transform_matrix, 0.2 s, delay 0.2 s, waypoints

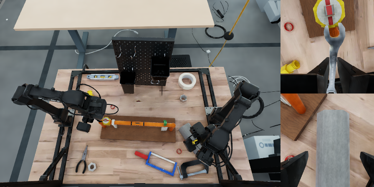R -116 -309 90, 34 17 -92, 49 -87 1, 79. L -26 252 166, 1 0 -100, -97 24 -1, 11. Camera -314 -31 1029, 45 2 -89, 0 -100 -3
right matrix: 0.806 0.487 0.338 -0.116 0.455 -0.874 0.174 -0.309 0.380 0.013 -0.925 0.090; gripper: 0.079
left matrix: -0.241 -0.971 0.007 -0.026 -0.971 0.241 0.000 0.252 -0.002 -0.007 -1.000 0.166; gripper: 0.011

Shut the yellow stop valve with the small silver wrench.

right matrix: 0.806 0.486 0.337 -0.116 0.451 -0.874 0.182 -0.309 0.383 0.005 -0.924 0.090; gripper: 0.080
left matrix: -0.250 -0.968 0.001 -0.024 -0.968 0.250 0.008 0.248 -0.008 0.001 -1.000 0.162; gripper: 0.000
